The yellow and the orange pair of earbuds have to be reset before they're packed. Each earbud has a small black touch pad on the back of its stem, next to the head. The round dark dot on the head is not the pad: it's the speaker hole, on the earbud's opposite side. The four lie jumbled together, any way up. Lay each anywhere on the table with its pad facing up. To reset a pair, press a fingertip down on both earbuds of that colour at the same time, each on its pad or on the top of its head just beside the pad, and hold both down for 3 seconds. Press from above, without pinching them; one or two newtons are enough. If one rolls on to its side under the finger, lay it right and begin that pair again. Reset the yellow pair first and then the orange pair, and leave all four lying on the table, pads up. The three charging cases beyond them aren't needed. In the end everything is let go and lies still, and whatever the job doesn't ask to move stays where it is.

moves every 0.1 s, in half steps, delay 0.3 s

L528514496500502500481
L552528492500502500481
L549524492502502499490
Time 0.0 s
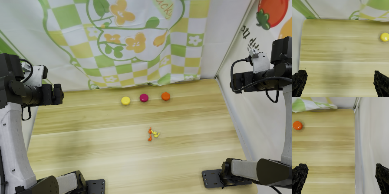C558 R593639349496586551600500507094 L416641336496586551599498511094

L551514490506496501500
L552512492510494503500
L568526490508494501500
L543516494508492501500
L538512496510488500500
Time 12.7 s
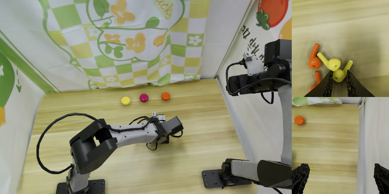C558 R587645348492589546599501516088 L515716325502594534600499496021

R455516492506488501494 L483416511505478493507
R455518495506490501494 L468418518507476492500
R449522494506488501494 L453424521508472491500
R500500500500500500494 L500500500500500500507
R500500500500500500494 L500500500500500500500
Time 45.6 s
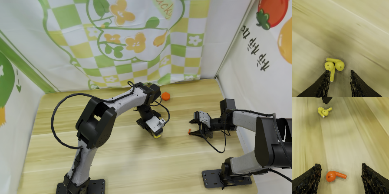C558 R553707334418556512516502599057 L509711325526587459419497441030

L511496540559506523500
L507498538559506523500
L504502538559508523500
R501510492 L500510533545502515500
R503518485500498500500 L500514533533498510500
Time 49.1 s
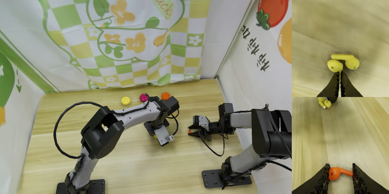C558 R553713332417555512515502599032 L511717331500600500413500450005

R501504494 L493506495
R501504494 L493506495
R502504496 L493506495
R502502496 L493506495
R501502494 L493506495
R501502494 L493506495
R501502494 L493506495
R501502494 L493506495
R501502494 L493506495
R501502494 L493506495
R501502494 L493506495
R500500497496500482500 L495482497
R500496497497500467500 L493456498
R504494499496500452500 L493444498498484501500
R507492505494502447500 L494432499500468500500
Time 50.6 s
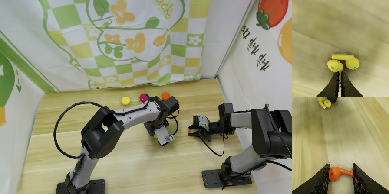C558 R553713332418555511515502599032 L511717331500600500413500450005

R510490515495506445500 L494426505503454495500
R512486521496506447500 L491422507505446493500
R513482523498508446500 L481422508507444492500
R511476524499508447500 L475420507509442488500
R507464528502508448500 L466418509510440487500
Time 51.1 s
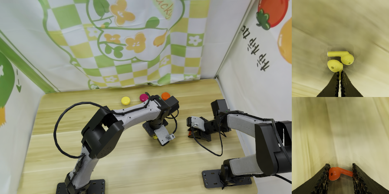C558 R552714329439579504512504599032 L508715328494600496423493437005

R500454533503508449500 L459424509510438487500
R486452544509508453500 L462430510510438487500
R475458553509506457500 L461438508511440489500
R474472548508508458500 L463440508513440487500
R476478547508508458500 L464440513514440486500
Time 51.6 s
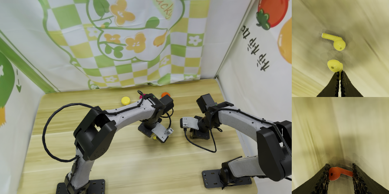C558 R555712328475597497513506599032 L500711327493600494449492414005

R476480544509508460500 L465442517516440485500
R478482543510506461500 L466444519516440485500
R480486539509506463500 L465448520518440484500
R482488535509504463500 L465450520518440484500
R481488530508504465500 L465450520518440484500
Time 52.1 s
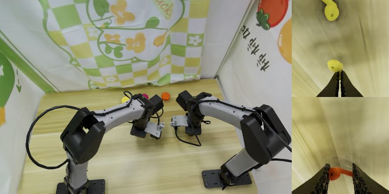C558 R553712330510599492514506599032 L489709324492599492483491402005

R481488528508504468500 L466452522519440485500
R478490527509504483500 L465454520520442484500
R477496526510504497500 L465456520519442485500
R476498524511504507500 L463456521519442485500
R470502523511504511500 L465458523522442486500
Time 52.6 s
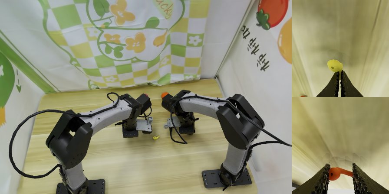C558 R554713331539592490514504599032 L479709322493599491519493402005

R469506522510502513500 L465462520520442487500
R469510522510502513500 L466462522520442487500
R469512522510502513500 L469464525520442487500
R469514522510502513500 L467466523521440488500
R467512523508502514514 L469468522521442488500
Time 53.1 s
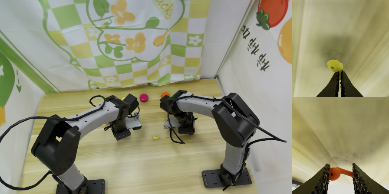C558 R555713332541591491516503599032 L468709320494599491552495414005

R467510523510500515513 L470468523521442488500
R466510524510500515508 L470470526521442488500
R466508524510500515500 L473472527523442490500
R466490524510500515500 L474478525523442490500
R468468520508500514500 L474480525523442490500
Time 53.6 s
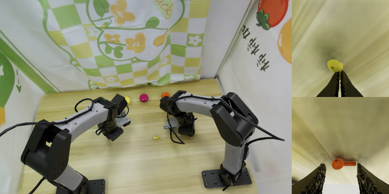C558 R556714331542590490516503599045 L460709319495599491578498438005

R465446517509488521495 L479488529523442490500
R463426514508476527495 L486492531524442491500
R443424502505464532500 L499496534524446491500
R422428495504458535500 L506498536524450491500
R400448487500456536500 L510492538524464491500
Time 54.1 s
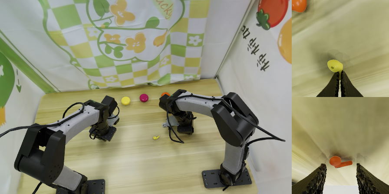C558 R554711333539592494513501599041 L453713318496599490595500469005

R391464481497458535500 L511490537521476491500
R404470484496468531500 L510486535521486491500
R400474487498470532500 L509486534518492491500
R393480487496470534500 L509488531517494492500
R400484489496472531500 L509488531517496492500
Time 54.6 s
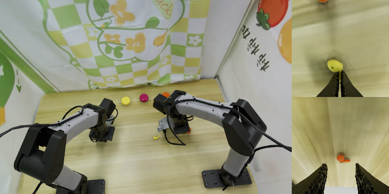C558 R541705330528596502488501599041 L453716319497600493599502488005

R395498489494468535500 L509490531517496492500
R391508491493464536500 L509494531517496492500
R401528494491458540500 L509496531515496490500
R413536500489458541500 L508498529514496492500
R431530503493466536500 L508498529514496492500
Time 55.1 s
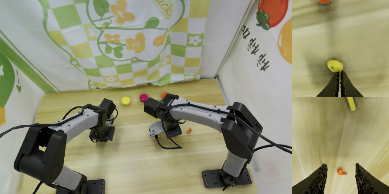C558 R529704326518598502472503596041 L453716319498600493599502489005

R448520502494476528500 L508498529515496493514
R455508505497486522500 L508498529515496493514
R461500505498490520500 L511498530514498492510
R466500502498494517500 L516498530514498489500
R470498501497494515500 L518498529514498489500
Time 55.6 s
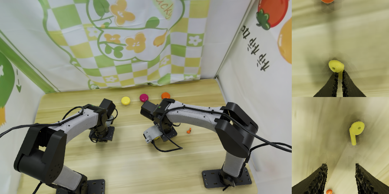C558 R522709325507600500456503590041 L451716319496600493599504490018

R470498501497496515500 L518498529514498489500
R476498501497496512500 L518498529514500489500
R481498502499498508500 L518498529514498489500
R488498501499498506500 L518484529514498489500
R494498502 L518472529514498489500
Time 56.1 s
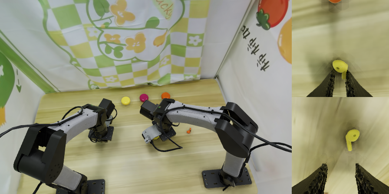C558 R519710325502600499454502589041 L451716319496600493599504490018

R497498502 L518464529514500489500
L518460532516500488500
L518456532516500488500
L518450532516500488500
L518444532517500489500
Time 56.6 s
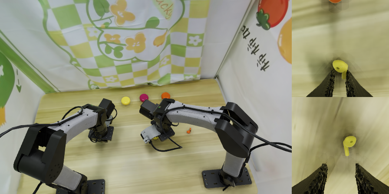C558 R518710325500600498453501588041 L451716319496600493599504491019

L516440530517500489500
L515438529517500489500
L514440527517500489500
L514444527517500489500
L515450526517500489500
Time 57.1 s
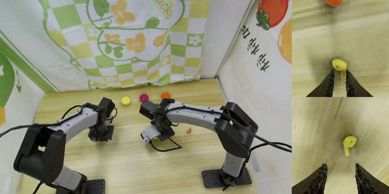C558 R518710325500600498453501588041 L452715319496600493599503491019

L515452526517500489500
L515452529517500489500
L516452530517500489500
L515458526515500490500
L508474514509500493500
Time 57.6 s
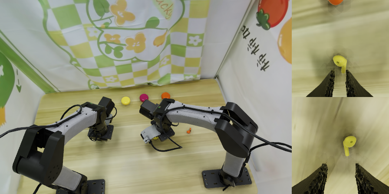C558 R518710325500600499453501588041 L452713320496600494600503491019

L502490503
hold
hold
hold
hold
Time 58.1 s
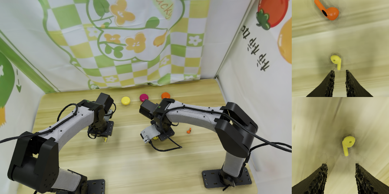C558 R517709325500600499453501588041 L454708323501600500600499491019

R496502501500488500495
R488504501500476500495
R483506501500466500494
R480506498502460499494
R486510498502470499494
R492514496500478500500
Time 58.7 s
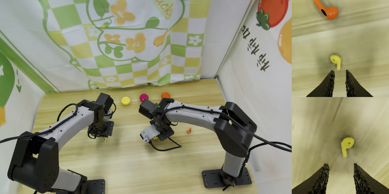C558 R516710325500600499447501585035 L454708323501600500600499491019

R495520497501488502500
R495522497501492502500
R496526495501494502500
R502532493
R505530491
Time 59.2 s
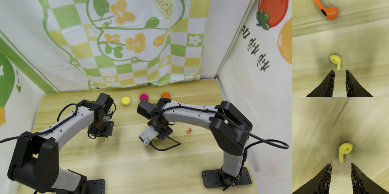C558 R514711326499600499438501578029 L454708323501600500600499491019

R507524489
R507518489
R507516489
R507516489
R509522488
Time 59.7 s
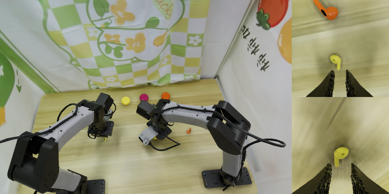C558 R514713327498600499437500578029 L454708323501600500600499490019

R509526488498496494500
R505520491499498496495
R501512494499498498495
R502510493499498498494
R504510492498498497494
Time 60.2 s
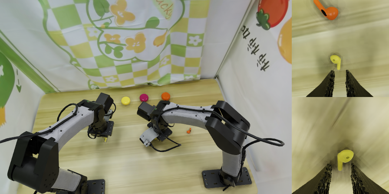C558 R514715326499600499437501577027 L454708323501600500600499491019

R505510491498498497494
R507510489498498497494
R507510489496498495494
R509510488496498495494
R509510488496498495495
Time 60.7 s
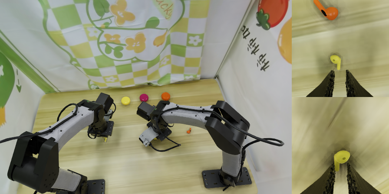C558 R514715327498600500437499577017 L454708323501600500600499491019

R510510490496500495495
R508510491496500495495
R508510491496500495495
R507504492498500497495
R508506494
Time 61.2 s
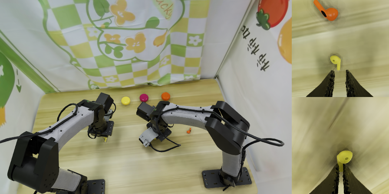C558 R514715326499600500436499577005 L454708323501600500600499491019

R508506494
R508504494498500497507
R508506494
R508506494
R508506494
R508506494
R508504494
R508506494
R508506494
R508506494
R508506494
R508506494
R508506494
R508504494
R508504494
R508480494 L500498500509512498539
R508456497499502498500 L501496502518524496539
R508442497499518498500 L500496500525534496521
R506430498497536500500 L499500493526540495500
R501422512504550505500 L498504491526544495500
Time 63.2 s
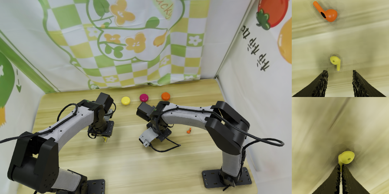C558 R514715326499600500436500577005 L454707324502600504599498487057

R500418523507560509500 L499504496528546493500
R509422531509564511500 L499504498528546491500
R515420539510566513500 L500504500529546488500
R520424548511568514500 L503506498526548485500
R524428550513568513500 L506506498526550482500
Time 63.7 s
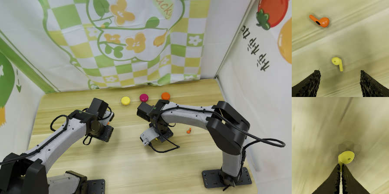C558 R518712323506600495453507588005 L452705323509598520593499464057

R527434547513568513500 L505506496525552480500
R531440546513568513500 L505506493525554477500
R540446548511568511500 L507510492527554476500
R547452547510568510500 L513516490526556475500
R550458544509566508500 L521516491526558472500
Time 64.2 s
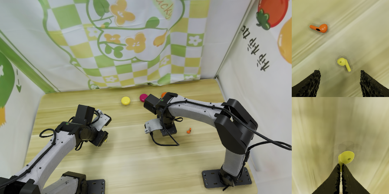C558 R525708330505600496489504599005 L449706323523592531582499443057

R550460544509566508500 L526512495525558470500
R549460543512566509500 L531510494525558467500
R547460544512566509500 L534510491522558467500
R545462544513566510500 L533510487520558464500
R541464546515566509500 L533506487520558464500
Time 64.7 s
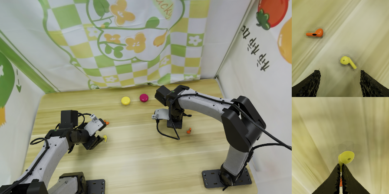C558 R536708337505600495526503597005 L447708323543584534564498423057

R540466545515566509500 L531500491520556461500
R534468547517566509500 L530488497522554460500
R530472548517566509500 L530486489518552458500
R527478547517566509500 L531486481514550456500
R519486546519566508500 L530484477507538464500
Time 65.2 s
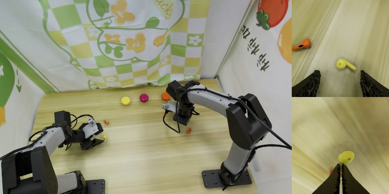C558 R547709342505600493558502581005 L447711323565572525538497408057

R513494543519566508500 L530482474503524472500
R504500538519564508500 L529480472498512478500
R498504537519560508500 L525484473494504482500
R494500535516546508500 L521486476491502482500
R493496536516532508500 L521486476489500483500
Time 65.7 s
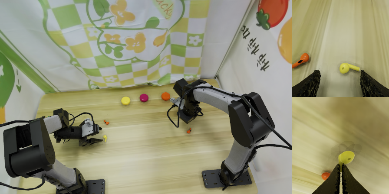C558 R553712344505600494583499557005 L448711324577562515517503401057

R494496535513522507500 L518490478489500486500
R496496531513516507500 L514494482490498490500
R496496531513514507500 L510500487492498493500
R496494531513512507500 L505502491495500497500
R496494531513512507500 L504504492
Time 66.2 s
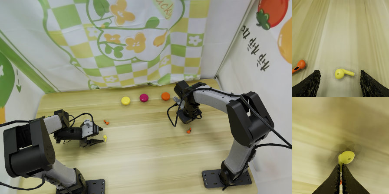C558 R553715345505600496590498544005 L450709322580558513516501401057

R496496531512510506500 L502504493
R497496528511510507514 L502504496
R497496528511510507514
R494496528511510507509
R490496526512508509500
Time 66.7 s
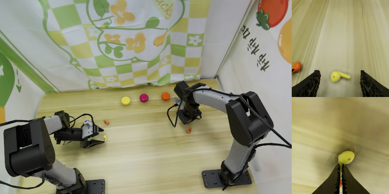C558 R553715345505600497590497543009 L451709321582557512516498401057

R490496526511508507500
R491496525511508507500
R490496523509508508500
R490496523511508507500
R490476523511508507500
R490460523511508507500
R490458526512508509500
R488456527520496512540
R488456527528482519540
R488454527536470523520
R486452531542462528500
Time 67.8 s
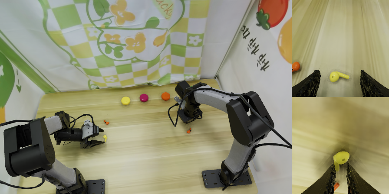C558 R554715345505600496591497542037 L451709321582557512516498401057

R481448543546458533500
R478446550547456534500
R480446556547456537500
R480444556547456537500
R483442559545456538500
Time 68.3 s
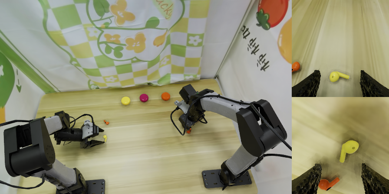C558 R554714342493600507579501561057 L451709321582557512516498401057

R485442562542458538500
R485442562539466533500
R485446558540464535500
R485448552540460538500
R487450548541456542500
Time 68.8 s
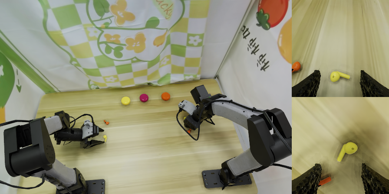C558 R555713345474596513562506578057 L451709321581557512516499401057

R484450548540454545500
R479454544539450546500
R478460537536450546500
R479464532530450545500
R480458533531450546500
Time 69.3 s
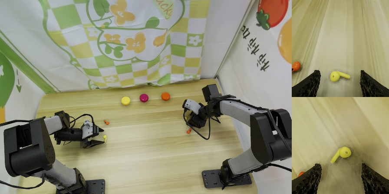C558 R555712347452587514541509591057 L451709321581557512516498401057

R482452539531464537500
R486452534525478526500
R489452529521488517500
R492454532517496512500
R496456534516500510500
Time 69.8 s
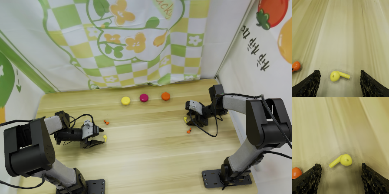C558 R553713348433574505516509598057 L451709321581557512516498401057

R497456535515502509500
R499462531513502507500
R499472521509502505500
R500480510507500502500
R501486504
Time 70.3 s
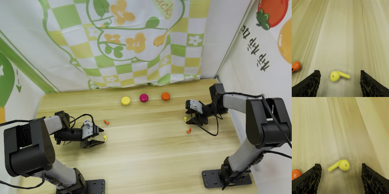C558 R552710350430571507514505599057 L451709321581557512516498401057

R501490504
R501494504
hold
hold
hold
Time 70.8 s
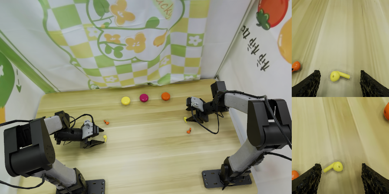C558 R552707351429570509514502599057 L451709321581557512516498401057

R499504496500490503500
R497506492501478504500
R493512485498470507500
R491528472493464508500
R490532462489462509500
R490528462489460509500
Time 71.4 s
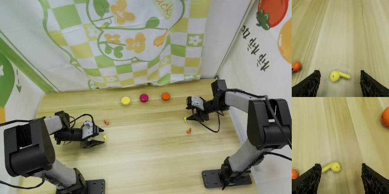C558 R551705353427568506506498600057 L451709321581557512516498401057

R494526469491472507500 L508514501
R495528474492482506500 L520530502499498498500
R496536472490492503500 L518536501
R497542477488496501500 L514536504
R498540478488498501500 L503522510
